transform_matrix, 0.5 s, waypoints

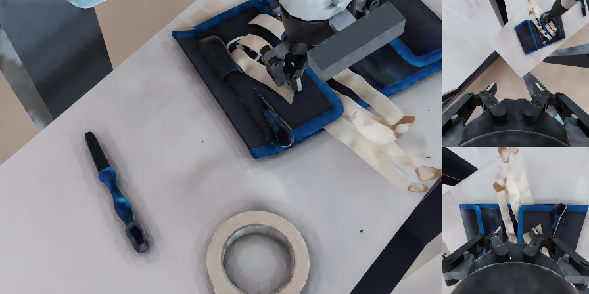R 425 -98 39, 8 23 -97, -32 -91 -24, 68. L 327 253 408, 1 0 -100, -66 -75 -1, 85. Camera 588 -472 579, -30 34 -89, 75 66 0
right matrix: 0.943 -0.324 0.078 0.425 -0.333 -0.914 0.231 -0.098 -0.004 -0.244 -0.970 0.039; gripper: 0.068
left matrix: 0.747 -0.665 0.012 0.327 -0.665 -0.747 0.002 0.253 0.008 -0.009 -1.000 0.408; gripper: 0.085

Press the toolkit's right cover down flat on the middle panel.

right matrix: 0.943 -0.331 0.039 0.415 -0.334 -0.934 0.124 -0.128 -0.005 -0.130 -0.991 0.123; gripper: 0.085
